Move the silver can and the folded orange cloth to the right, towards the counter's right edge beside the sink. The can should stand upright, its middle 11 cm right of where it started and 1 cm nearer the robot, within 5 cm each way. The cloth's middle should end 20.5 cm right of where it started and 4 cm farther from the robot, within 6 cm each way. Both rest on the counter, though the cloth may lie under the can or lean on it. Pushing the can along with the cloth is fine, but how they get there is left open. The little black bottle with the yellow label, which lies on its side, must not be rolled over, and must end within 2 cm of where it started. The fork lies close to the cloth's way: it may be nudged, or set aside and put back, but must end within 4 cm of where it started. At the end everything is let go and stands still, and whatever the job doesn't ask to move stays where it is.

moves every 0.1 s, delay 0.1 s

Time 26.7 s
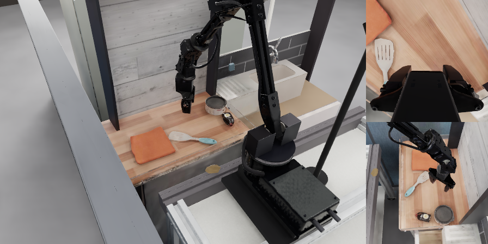C541 R501638423501600499477499403047

R477499481501508501500
R473500477501515501500
R478500481500509501500
R477501481500507501500
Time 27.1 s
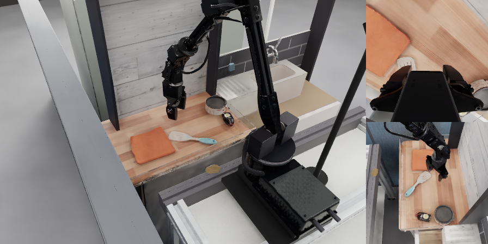C541 R492637415501600499461500408047

R474503477500514501500
R479503481500509500500
R477504479500508500500
R474506477500514501500
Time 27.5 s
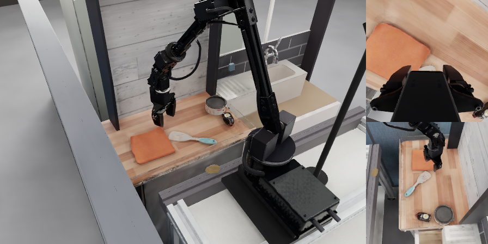C541 R484638408501600499445500416047

R479505481500509501500
R478507481500508500500
R476507482501512501500
R478507482501508501500
